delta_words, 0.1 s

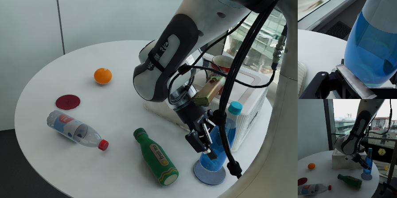R 239 589 531, 63 66 -42, -51 -6 -86, 65. Camera 702, 5 62 78, 100 -8 0

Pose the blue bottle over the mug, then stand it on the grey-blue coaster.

R right 8 down 18 away 8 tipaway 1 cw 1 tipright 6 close 40
